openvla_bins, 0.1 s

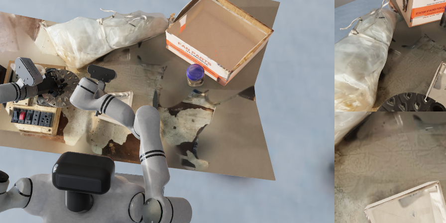R -208 -26 1407, 11 10 99, 96 25 -13, 27. L -377 -101 1316, 49 -19 85, 58 80 -16, 14. Camera 1462, -2 -19 -98

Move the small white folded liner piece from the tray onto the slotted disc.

129 125 137 128 127 128 110 128 128 128 128 128 128 0
